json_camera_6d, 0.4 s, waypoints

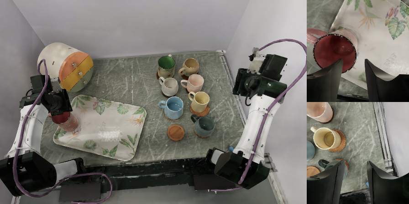R 367 -54 746, 13 -23 96, 99 14 -10, 39. L -418 35 847, -15 1 99, 95 -28 14, 38. Camera 909, -2 -50 -87
{"right": {"position": [0.367, -0.054, 0.746], "rotation": [0.112, -0.962, -0.248, 0.985, 0.140, -0.097], "gripper": 0.039}, "left": {"position": [-0.418, 0.035, 0.847], "rotation": [-0.276, -0.961, -0.034, 0.950, -0.278, 0.142], "gripper": 0.038}}

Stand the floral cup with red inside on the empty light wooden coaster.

{"right": {"position": [0.367, -0.054, 0.746], "rotation": [0.112, -0.962, -0.249, 0.985, 0.140, -0.097], "gripper": 0.039}, "left": {"position": [-0.419, 0.054, 0.897], "rotation": [-0.271, -0.962, -0.034, 0.952, -0.273, 0.140], "gripper": 0.038}}
